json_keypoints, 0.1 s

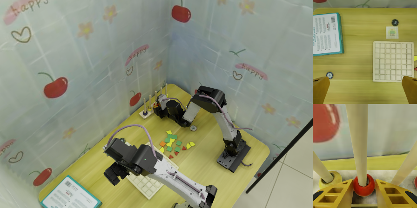R 490 -195 35, 93 -13 -35, -14 -99 1, 26. L 272 271 321, 49 0 -87, -2 -100 -1, 94. Camera -75 471 1211, 39 -46 -80, -76 -65 0
{"right": {"points": [379.0, -179.2, 76.4, 493.6, -172.1, 34.5, 487.2, -218.0, 34.9]}, "left": {"points": [213.2, 271.0, 424.9, 271.3, 213.6, 320.1, 273.5, 327.6, 321.0]}}

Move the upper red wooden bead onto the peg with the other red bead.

{"right": {"points": [379.8, -178.2, 84.2, 494.2, -173.6, 42.6, 488.5, -214.5, 43.0]}, "left": {"points": [213.2, 271.0, 425.0, 271.4, 213.6, 320.2, 273.5, 327.6, 321.0]}}
